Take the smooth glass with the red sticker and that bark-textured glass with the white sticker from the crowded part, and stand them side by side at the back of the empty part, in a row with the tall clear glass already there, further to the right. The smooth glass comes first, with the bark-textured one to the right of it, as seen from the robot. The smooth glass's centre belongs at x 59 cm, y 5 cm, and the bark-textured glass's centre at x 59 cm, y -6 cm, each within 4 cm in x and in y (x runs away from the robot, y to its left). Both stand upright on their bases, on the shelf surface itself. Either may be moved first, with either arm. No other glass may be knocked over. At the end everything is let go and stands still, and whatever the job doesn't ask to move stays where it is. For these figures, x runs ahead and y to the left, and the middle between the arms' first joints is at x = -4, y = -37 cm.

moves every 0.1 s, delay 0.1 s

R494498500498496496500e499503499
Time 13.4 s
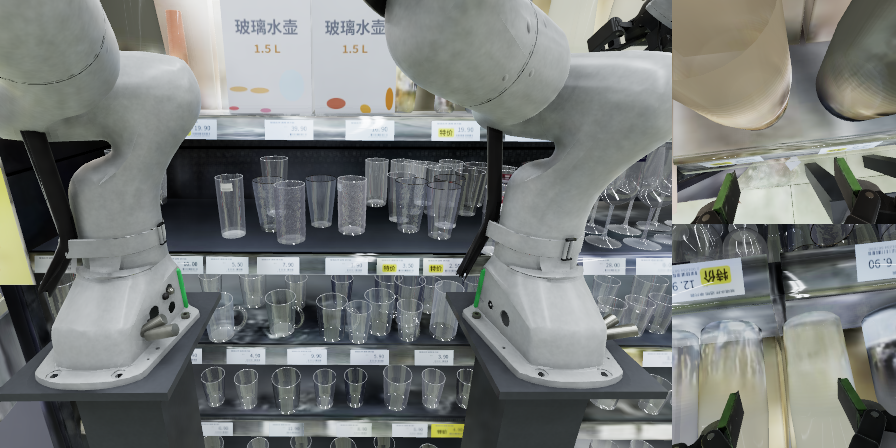C521 R633496446501555584400502500087e525469336 L374496441500587549600499502088e442463313

R478494500492486486500e497511495
R459491497485474474500e494522491
R448491488479466466500e492531487
R449495474475465464500e492535487
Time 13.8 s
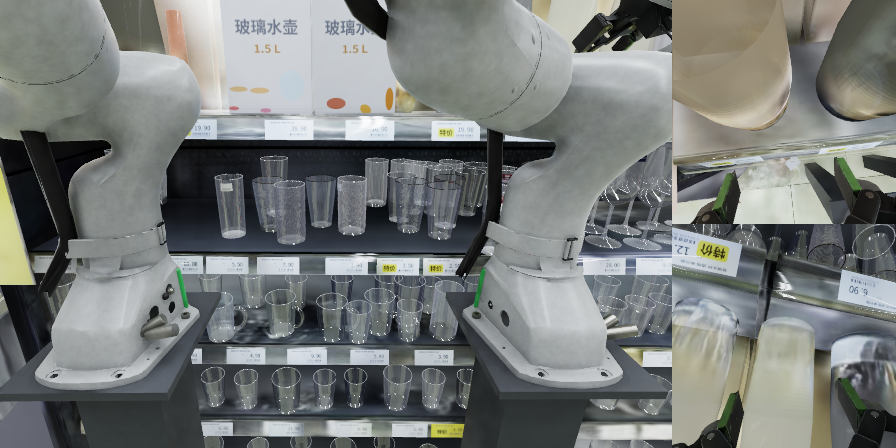C521 R618493444496571570414533462087e523476333 L374496441500587549600499502088e442463313

R457498463473468465500e494537488
R467499458474473469500e496535489
R478500462478481476500e498528491
R488499475486490486500e500517495
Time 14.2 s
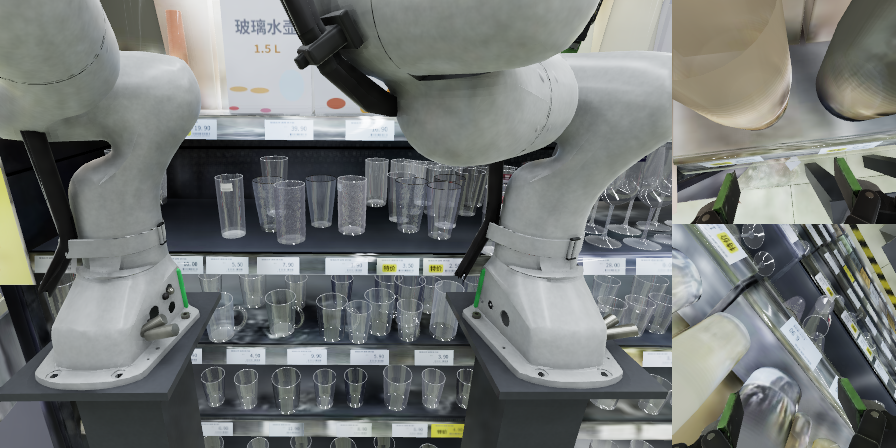C521 R604492430509590544454543422087e521488329 L374496441500587549600499502088e442463313

R496500490495497496500e500506498
hold
R502501500
hold
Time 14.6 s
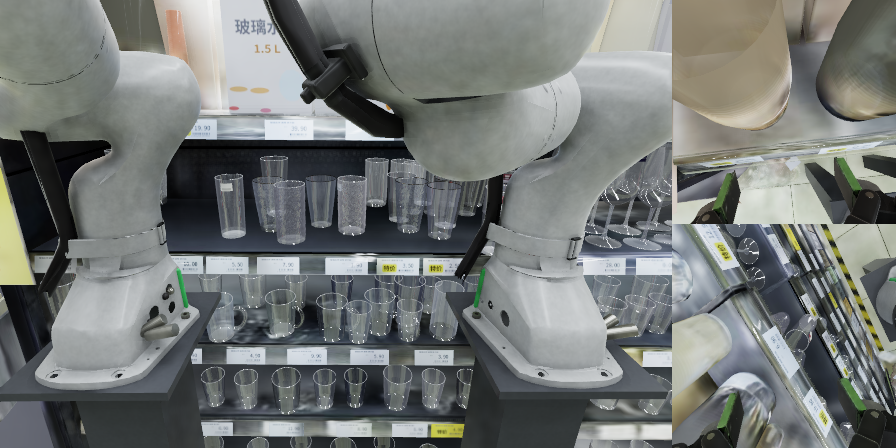C521 R602492425514592537462539416087e522492328 L374496441500587549600499502088e442463313

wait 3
R498501501499498498500e501501498
R491503504495492494500e506500493
R482506507490484490500e514500486
R473508509485478485500e523499478
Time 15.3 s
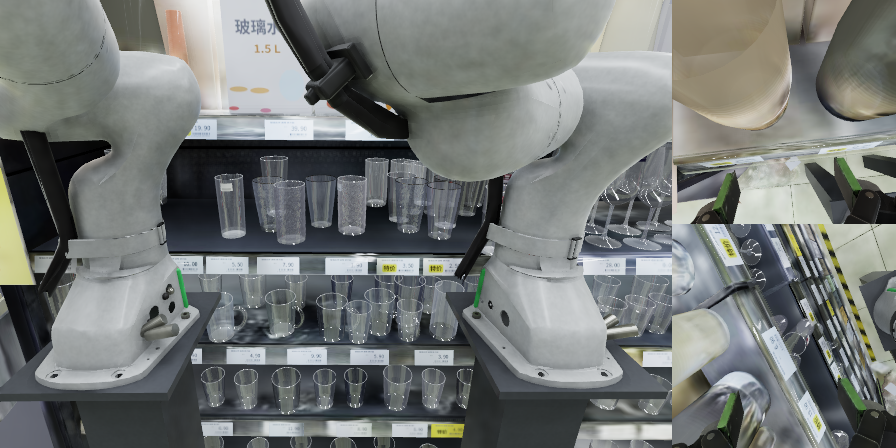C521 R599494427517593532477535409087e525492325 L374496441500587549600499502088e442463313

R467510508483473481500e529499474
R461512507481469478500e534501472
R459513502480466476500e537503473
R459513498479465473500e540503474
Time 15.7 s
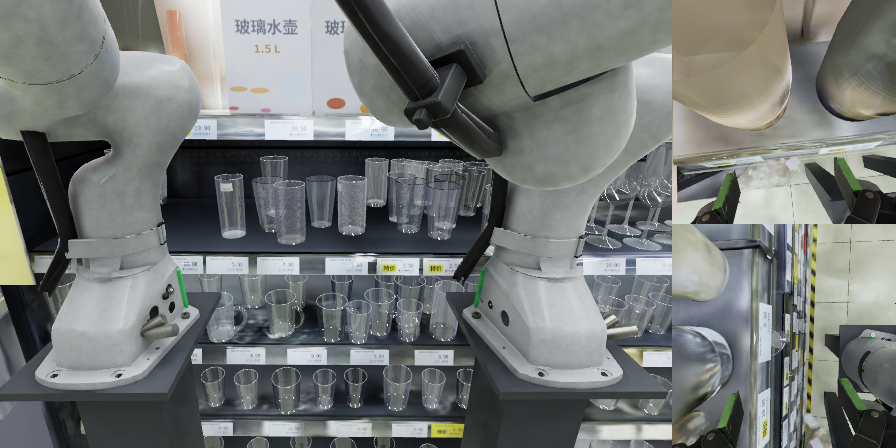C521 R585498430534592519523511403087e535492316 L374496441500587549600499502088e442463313

R459513494481465472500e542505476
R461513491482467472500e544507478
R466513488485470473500e543507482
R472511487487475476500e539506486
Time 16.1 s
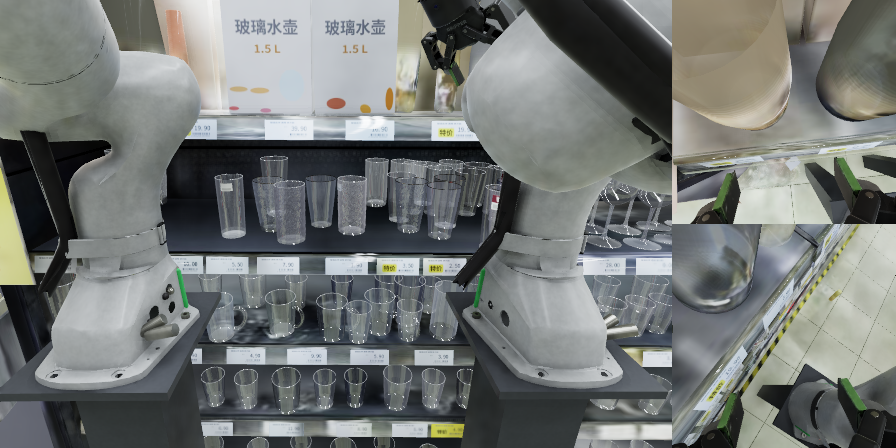C521 R568503427561577520564467431087e552495307 L374496441500587549600499502088e442463313

R478509487490479480500e533507490
R484506489493485485500e525505493
R492504494497492491500e515503497
R498501498499498497500e505500499
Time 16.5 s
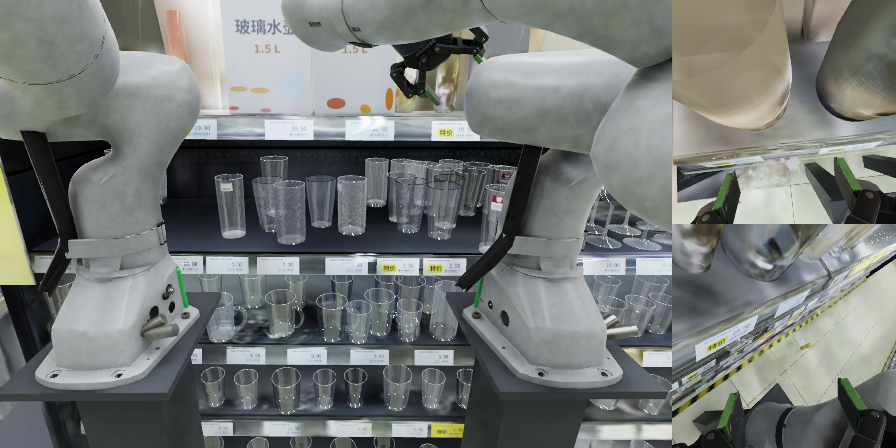C521 R559506422573561530568441456087e565497303 L374496441500587549600499502088e442463313

hold
hold
hold
hold
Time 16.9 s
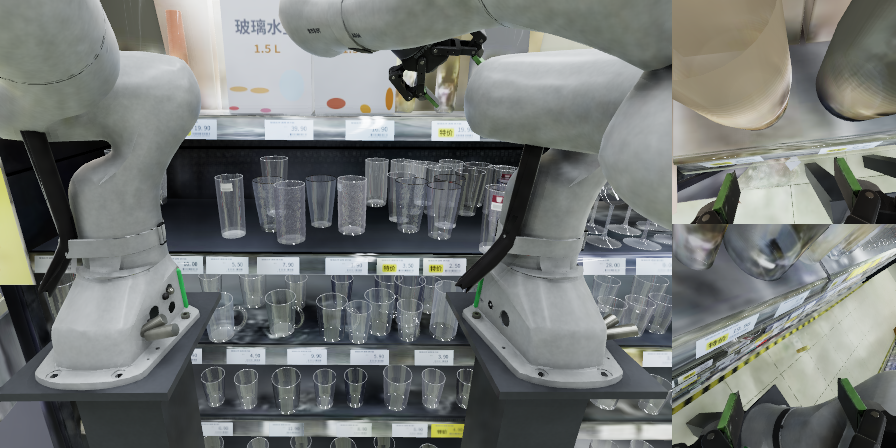C521 R559506422574561530567440457087e566497303 L374496441500587549600499502088e442463313

hold
R499502501499498498500e502500500
R494506505495492492500e503500500
R487513510491485485500e504499499
R481520513488480479500e505500499
R476528514484475473500e507500499
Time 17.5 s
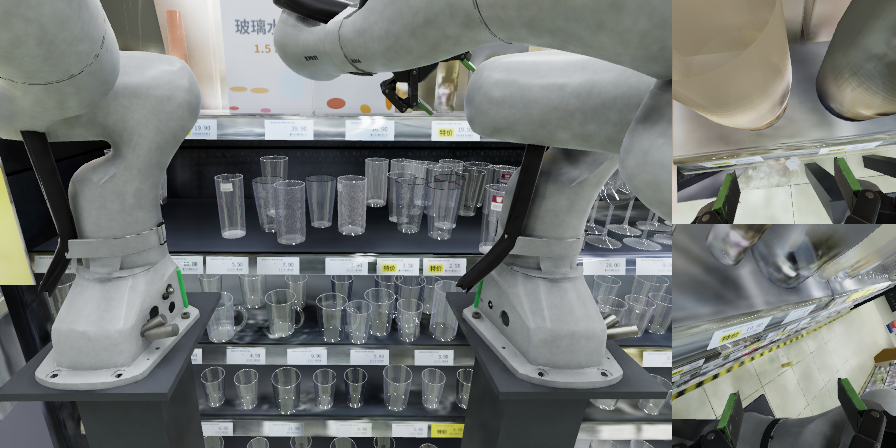C521 R554511425578549538559422480087e568496303 L374496441500587549600499502088e442463313

R474535513481473469500e509501499
R474541510479472467500e511501498
R476545507479473466500e512501498
R478546503480475465500e514501499
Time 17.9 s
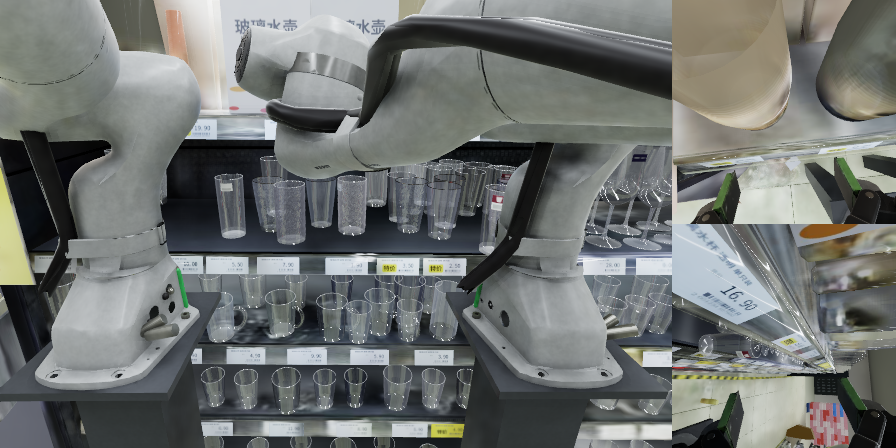C521 R544524429577528557520404520087e572496302 L374496441500587549600499502088e442463313

R483545500482478467500e513501499
R488540499484482472500e512501499
R493532498488487479500e510500500
R498519498493493488500e506500500
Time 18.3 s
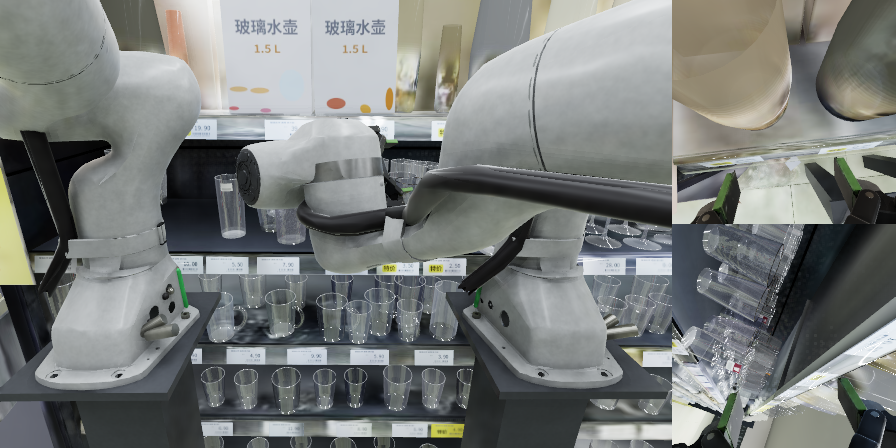C521 R537542429565511575466415541087e578496302 L374496441500587549600499502088e442463313

R500507500497498496500e502500500
hold
hold
hold
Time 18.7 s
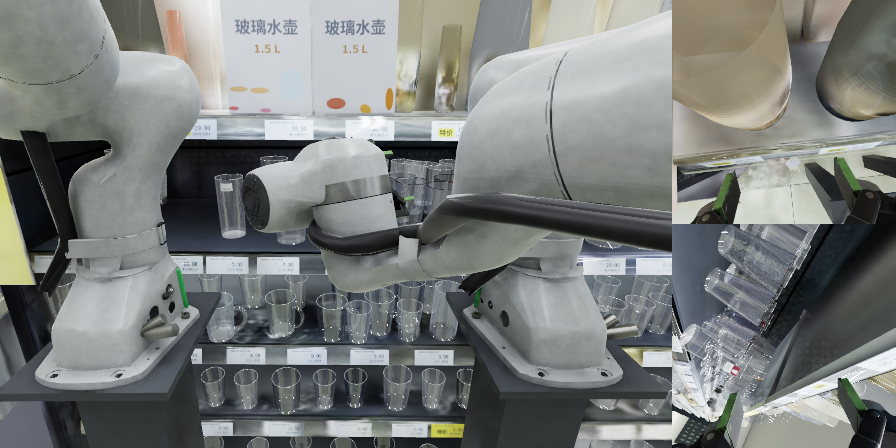C521 R536545428562510578459420543087e579496302 L374496441500587549600499502088e442463313

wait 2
R500501503500499499500e499501500
R498502510498497495500e496503500
R496504520495494490500e491505500
R495506529493492486500e486508500
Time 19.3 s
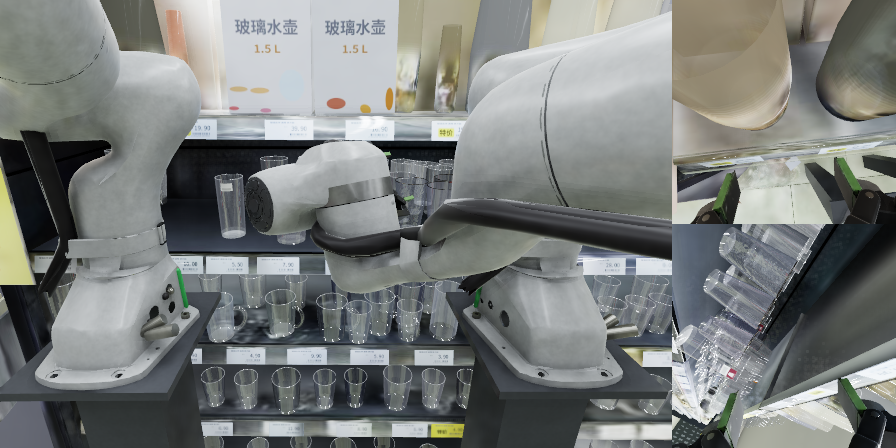C521 R536546431560509579453424544087e578497302 L374496441500587549600499502088e442463313

R494508535492490482500e482510500
R494510537491488478500e481512500
R495513538490487475500e480512501
R498514536489488474500e479513502
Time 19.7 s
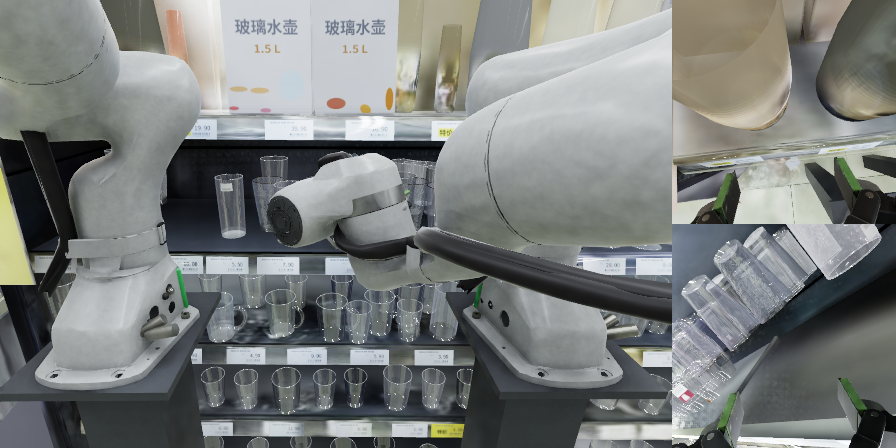C521 R533550445549504587426448544087e571500302 L374496441500587549600499502088e442463313

R500516533488488473500e479513503
R501517529488489473500e480512503
R504518525489489475500e482511504
R505517520490491477500e484511504
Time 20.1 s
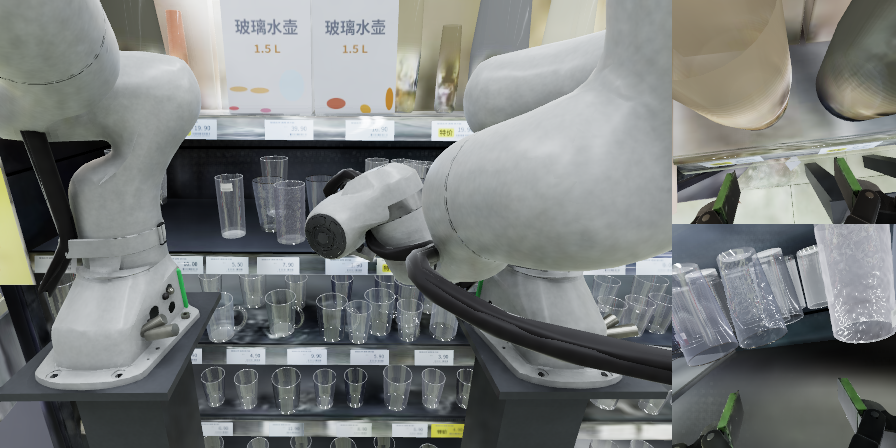C521 R534557458534503594407490535087e563505303 L374496441500587549600499502088e442463313

R505514515491493481500e487508503
R504510509494495486500e491506502
R502506505496496492500e495504501
R501502502499498497500e499502500
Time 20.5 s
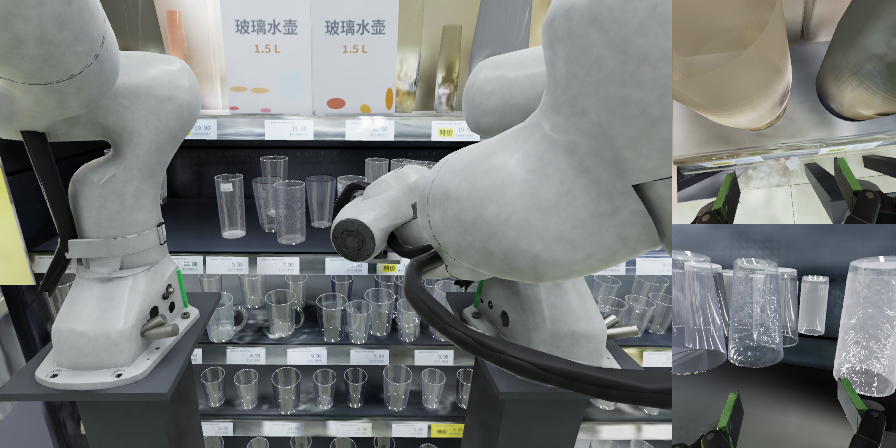C521 R536563463526507596405519524087e558507304 L374496441500587549600499502088e442463313

hold
hold
hold
hold
R489501506497498503500
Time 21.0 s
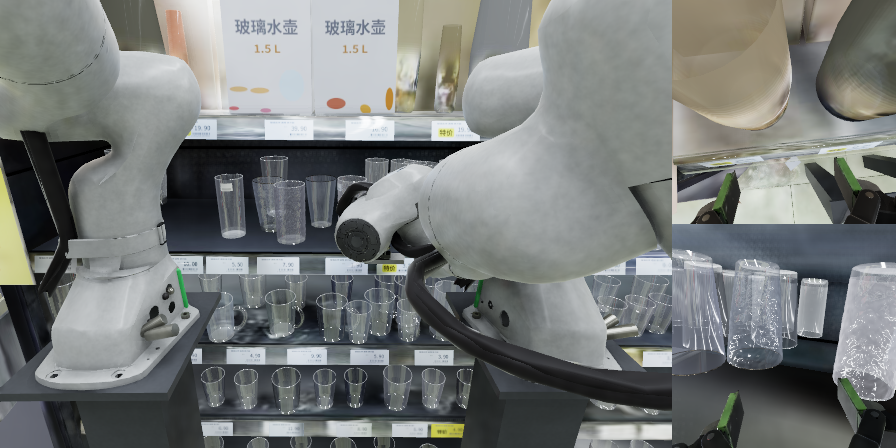C521 R536563463526507596405520524087e556507305 L374496441500587549600499502088e442463313

R479503511494495506500
R477504515492495506500
R481503515493495505500
R482501511495494504500
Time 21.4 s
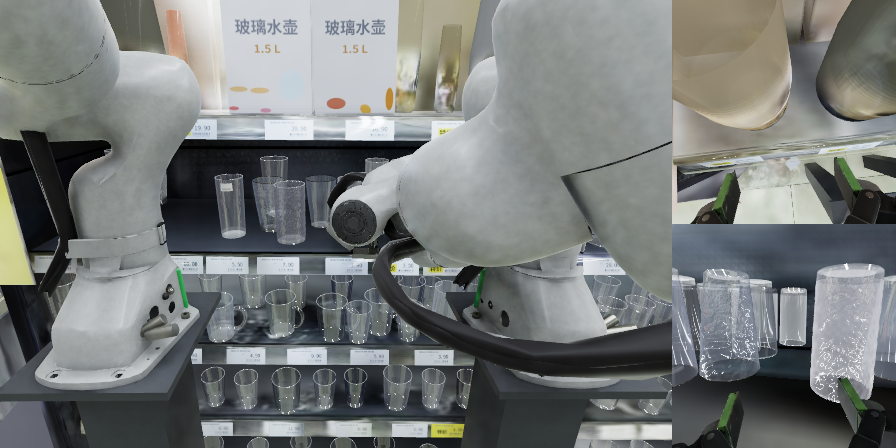C521 R527565468518518597402513515087e549508307 L374496441500587549600499502088e442463313

R484500509496494504500
R487500509497494504500
R488499510497494503500
R489499510497494503500
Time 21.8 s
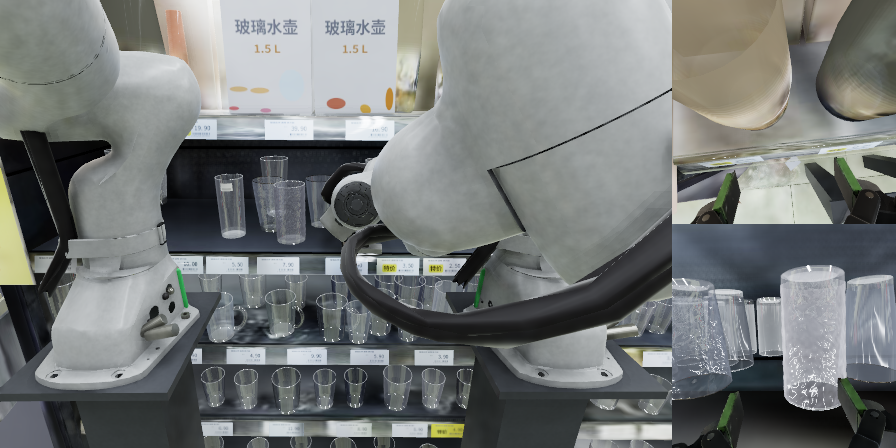C521 R521565472508523597401508506087e541509311 L374496441500587549600499502088e442463313

R489498509497494503500
R492498509498494502500
R493497509498493502500
R494497510499494503500
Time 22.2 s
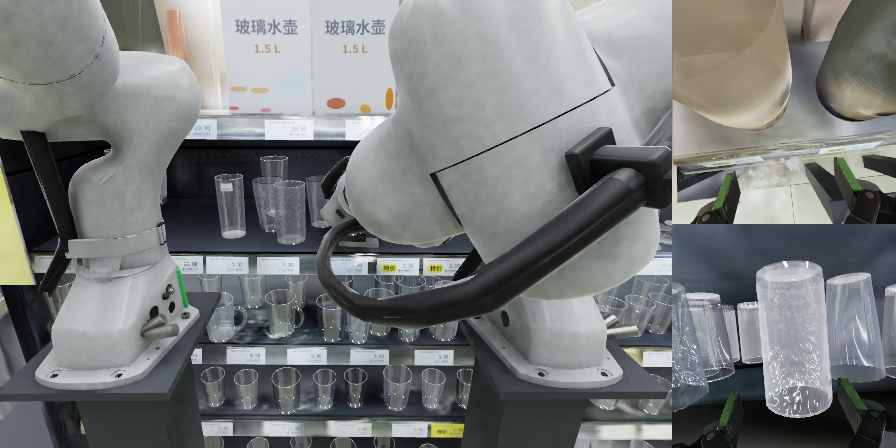C521 R517564475499527596400505498087e534511315 L374496441500587549600499502088e442463313

R496497511499495503500
R496497512500496502500
R497497511500497502500
R498497510e485502514
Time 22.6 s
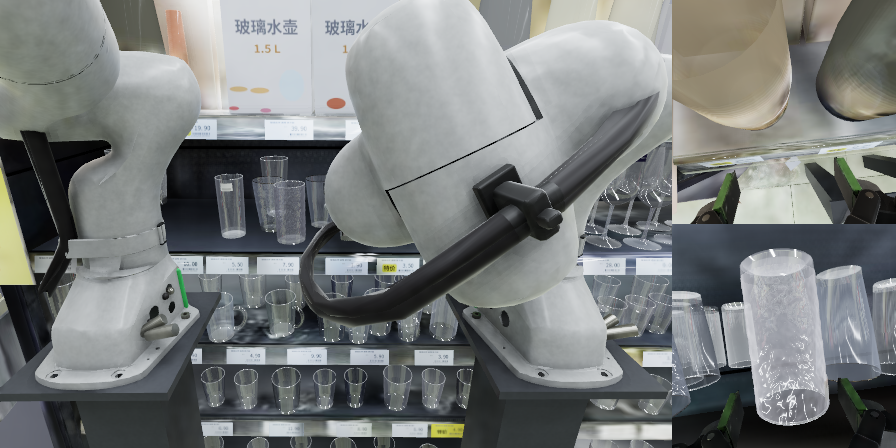C521 R515563479492528596400501491087e527516321 L374496441500587549600499502088e442463313

R498497507e488498511
R498498506501499500500
R498498506
R499497507e491500509
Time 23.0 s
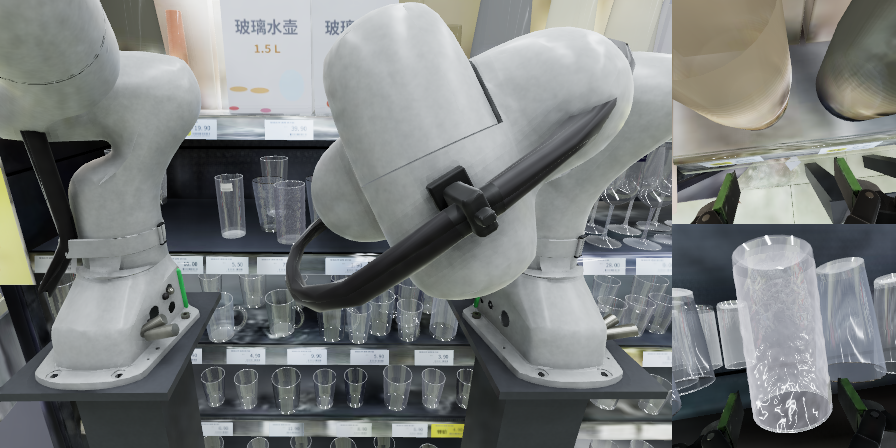C521 R515562482491527596401501490087e523517325 L374496441500587549600499502088e442463313

R499498507e489496511
R499499504
hold
hold
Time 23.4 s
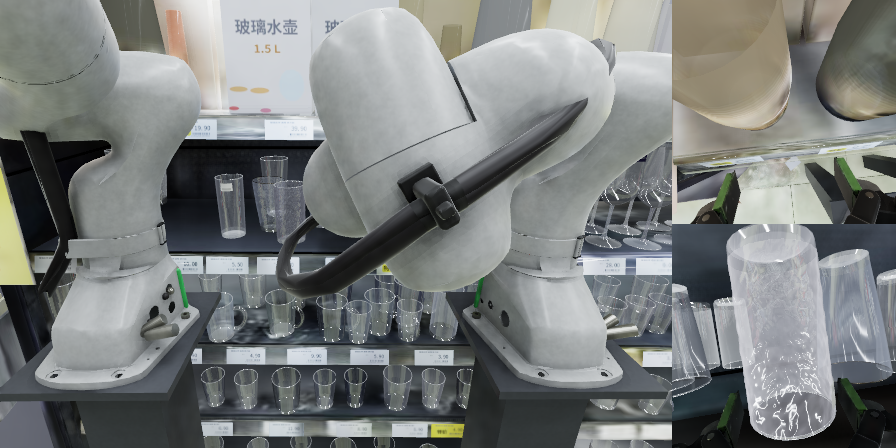C521 R514562484490527596401500490087e520517328 L374496441500587549600499502088e442463313

hold
hold
hold
hold
R500500500500500501460
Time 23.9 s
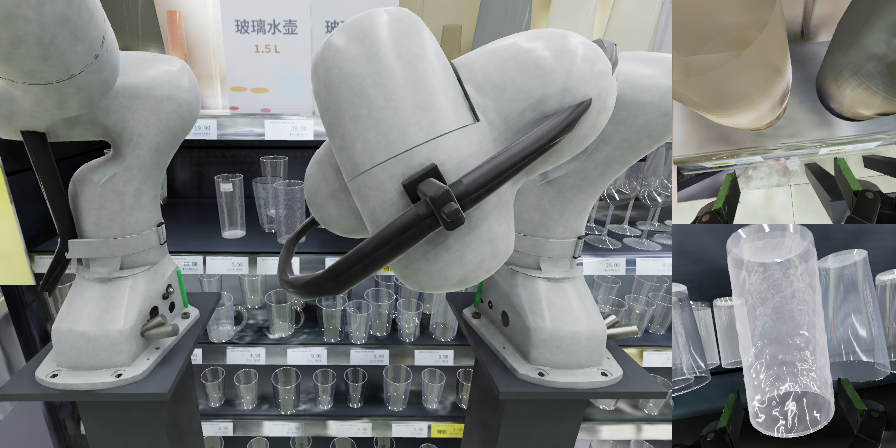C521 R514562484490527596401501490087e521517327 L374496441500587549600499502088e442463313

R500500500500500501460
R500500500500500501460
R500500500500500500460
R500500500500500500460
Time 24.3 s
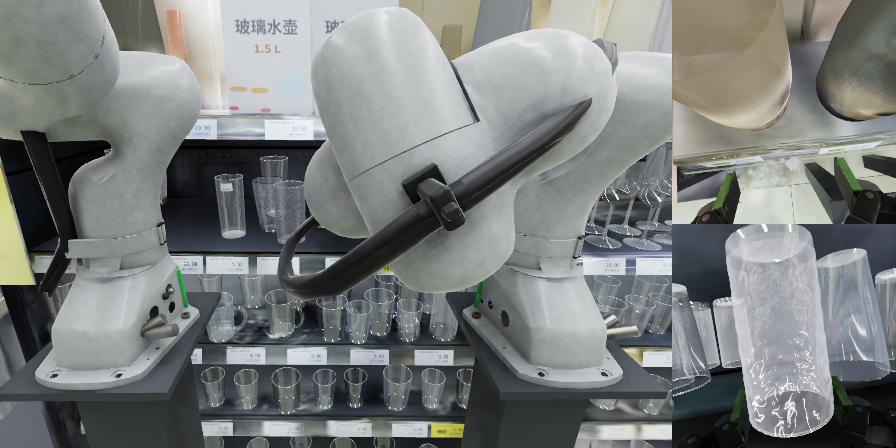C521 R514562484490526596401500490073e521517327 L374496441500587549600499502088e442463313

R500500500500500500460
R500500500500500500460
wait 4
R500498500
R500496500
R499489498501500501490
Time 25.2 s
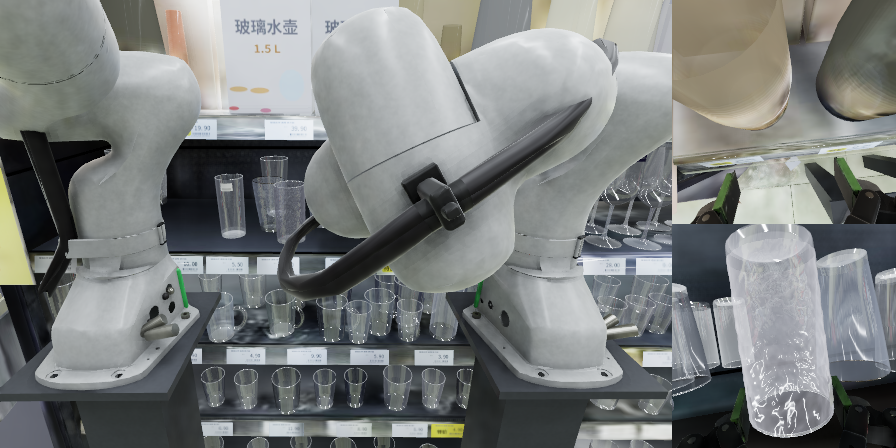C521 R514562484490527596401500490073e521516327 L374496441500587549600499502088e442463313

R498483495
R492484486501498500490
R488489478499497499490
R484494474499497499490e525476476
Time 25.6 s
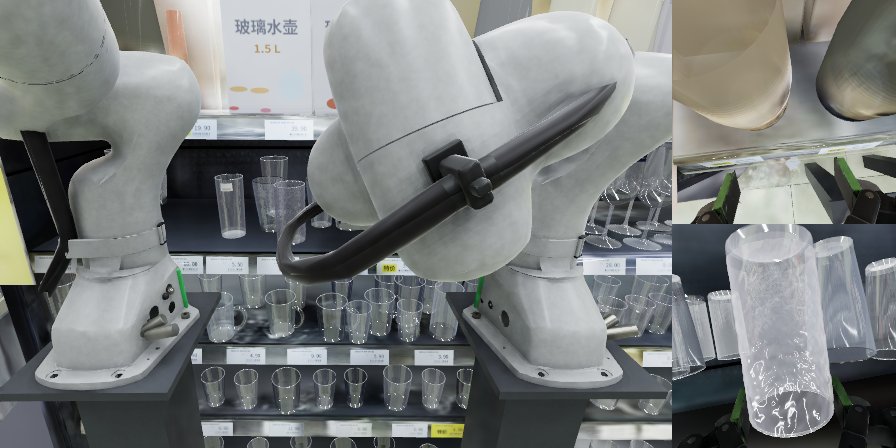C521 R512558480488526596401499488073e524512324 L374496441500587549600499502088e442463313

R483495474499497500490
R480497474499496500490
R480497475500495499490
R482497477501495499490
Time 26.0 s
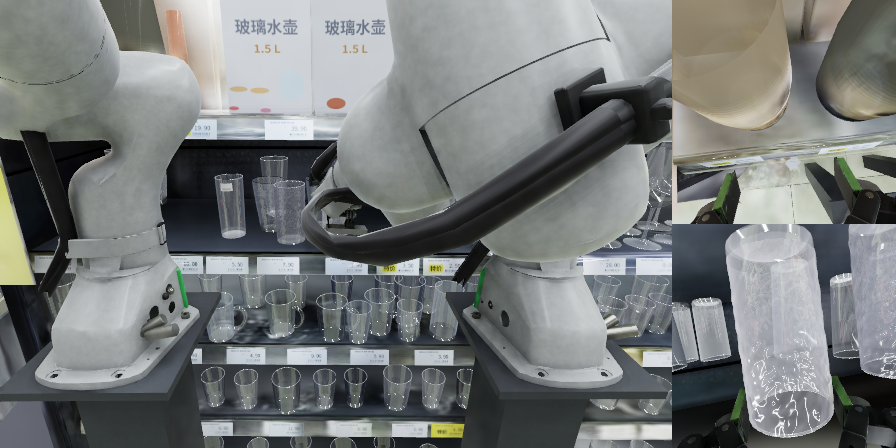C521 R504557469482529594402499481073e535504315 L374496441500587549600499502088e442463313

R482497478501495500490
R483497479500496501490
R484498479500495500490
R483497479500495500490
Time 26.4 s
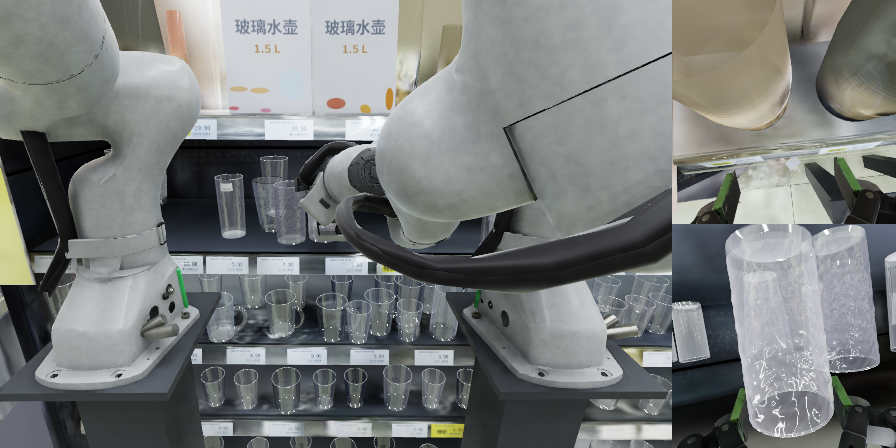C521 R496557459475529592404500474073e545503309 L374496441500587549600499502088e442463313

R483496481501495500490
R481496484501495500490
R479497485501495500490
R477497490501496501490
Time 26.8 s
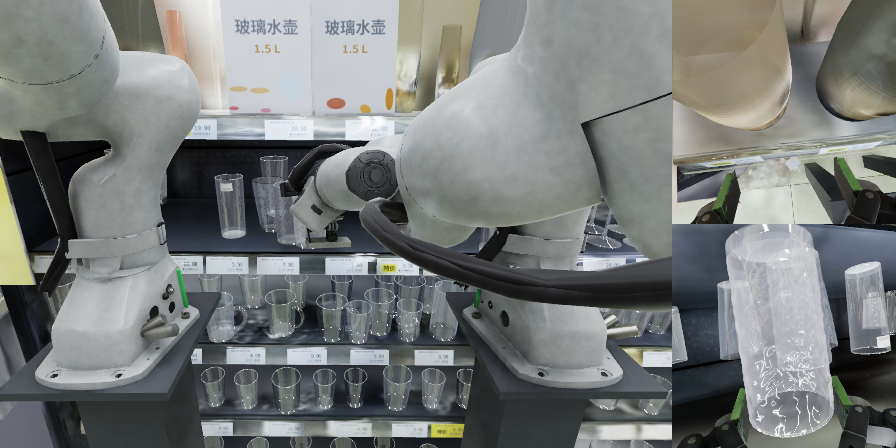C521 R487557450466529590406500465073e553502306 L374496441500587549600499502088e442463313

R475497492501496501490
R473497495501497500490
R472497498501497500490
R470497501501497500490
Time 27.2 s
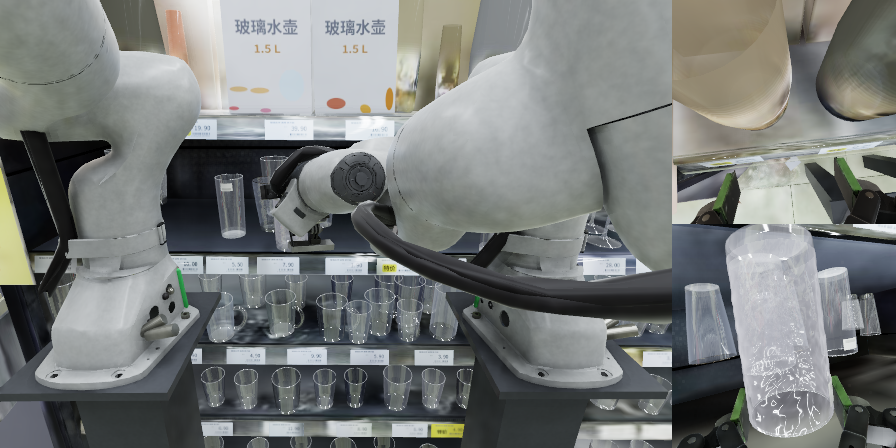C521 R476557446462529588408499460073e551504306 L374496441500587549600499502088e442463313

R469497503502497501490
R467497505501497501490
R465498506501497500490
R464497508501497500490
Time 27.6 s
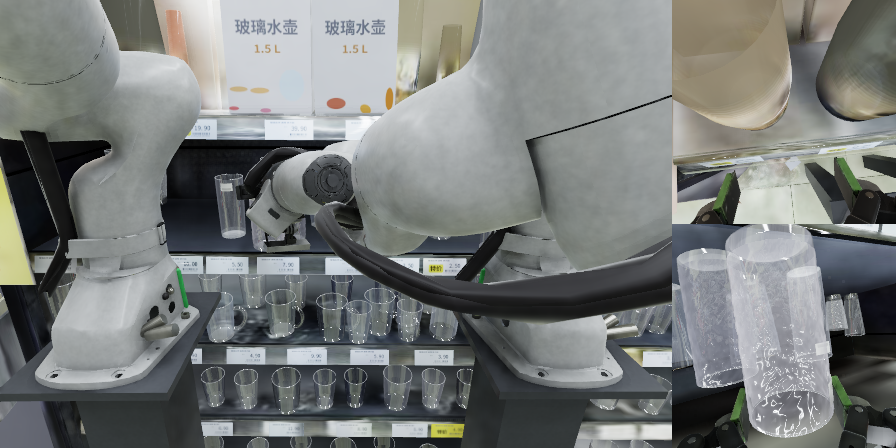C521 R465557447458528586410499456073e545506309 L374496441500587549600499502088e442463313

R463497509501497500490
R477497505
R478497506501498500490
R473496506501497500490
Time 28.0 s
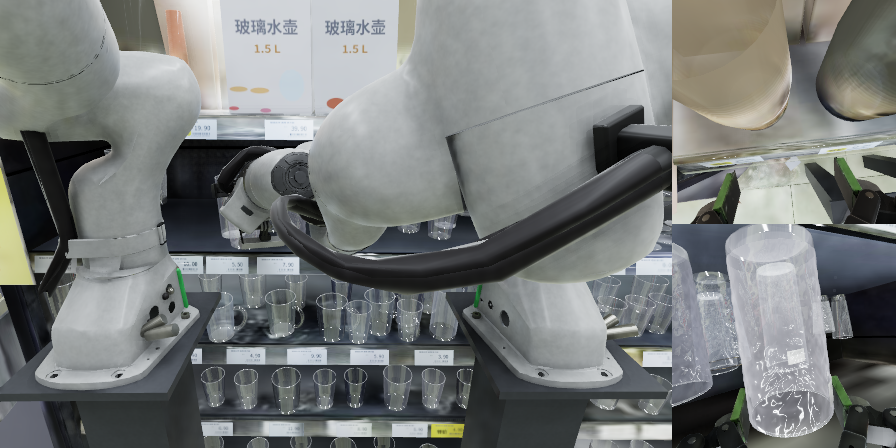C521 R453557450455528585411499453073e536507314 L374496441500587549600499502088e442463313

R474497506
R474497510501497500490
R471496508501496500490
R478497505
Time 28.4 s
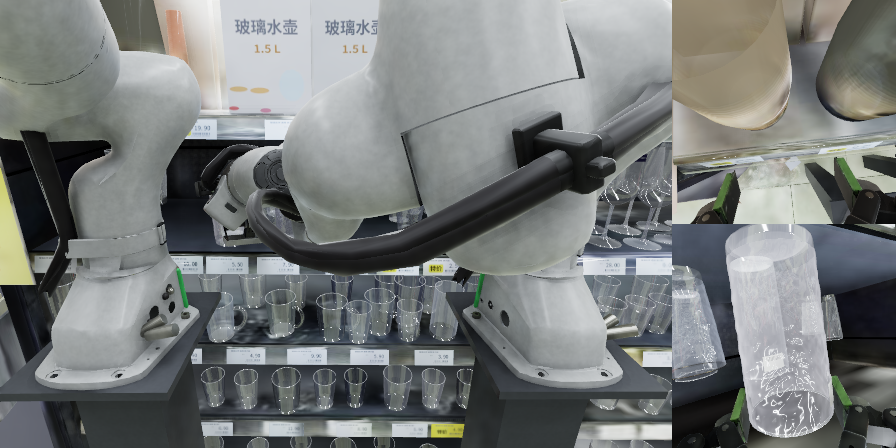C521 R443556452451527583414499450073e530507318 L374496441500587549600499502088e442463313

R478497508501498500490
R478496505502498500490
R480496503
R483498506501499500490e489499511
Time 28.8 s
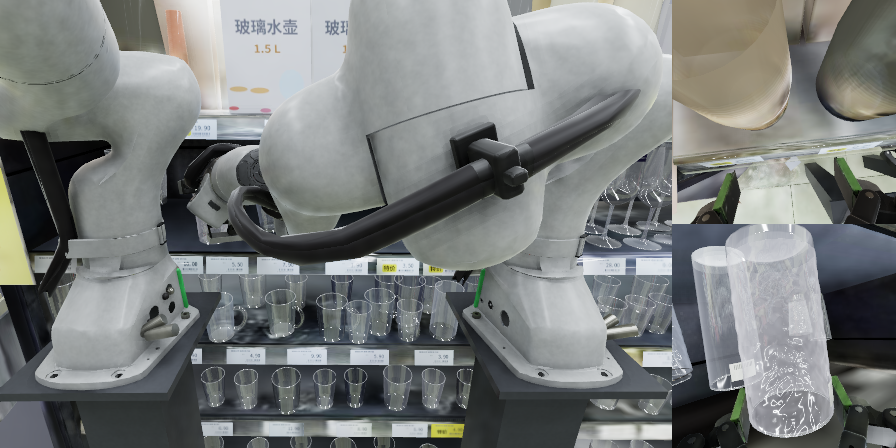C521 R433556454449526582415499447073e525509323 L374496441500587549600499502088e442463313

R485498505501498500490e490497510
R482498504
R488498504500498500490
R492497503
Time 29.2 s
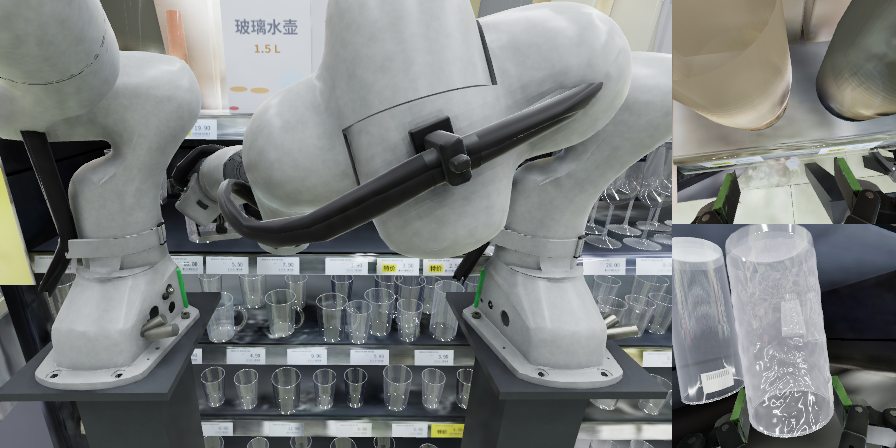C521 R427556456447526581416499445073e521508326 L374496441500587549600499502088e442463313

R492497502
R490497502
R491498503501499500490
R492498503
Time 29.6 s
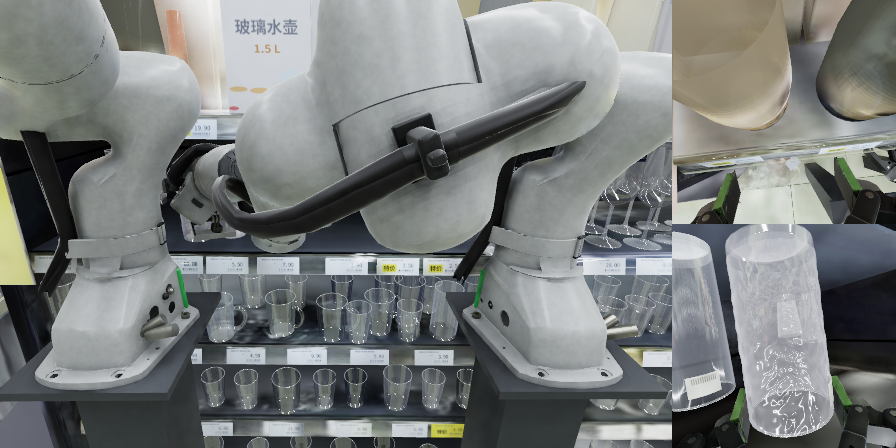C521 R424556457446526580417499445073e519508328 L374496441500587549600499502088e442463313

R492498503
R492497502
R495497501
R498498501
